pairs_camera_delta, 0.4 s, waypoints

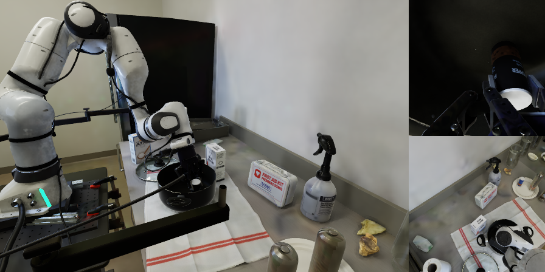R -37 199 837, 26 97 2, 78 -22 59, 39. Camera 564, 0 -93 -36

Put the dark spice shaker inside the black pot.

position x=+0 y=-1 z=-1 rotation rx=+0.0 ry=-0.1 rz=-0.3 grip=+23
